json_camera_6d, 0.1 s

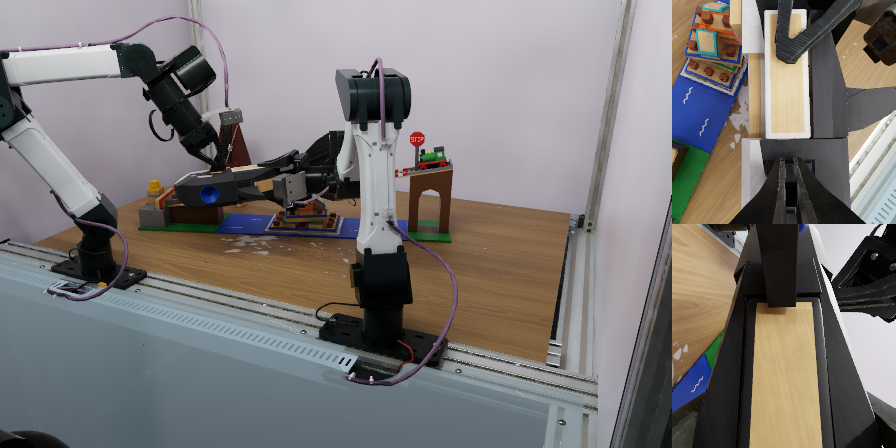R -146 -90 1155, -98 0 21, -7 -94 -33, 63. L -235 -122 1119, 52 74 42, 29 31 -90, 5. Camera 503, 0 -93 -37
{"right": {"position": [-0.146, -0.090, 1.155], "rotation": [-0.198, 0.341, -0.919, -0.067, -0.940, -0.334], "gripper": 0.063}, "left": {"position": [-0.235, -0.122, 1.119], "rotation": [0.804, -0.592, 0.055, 0.291, 0.311, -0.905], "gripper": 0.005}}

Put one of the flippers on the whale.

{"right": {"position": [-0.145, -0.081, 1.159], "rotation": [-0.207, 0.318, -0.925, -0.077, -0.948, -0.309], "gripper": 0.051}, "left": {"position": [-0.235, -0.123, 1.119], "rotation": [0.803, -0.594, 0.045, 0.285, 0.316, -0.905], "gripper": 0.000}}
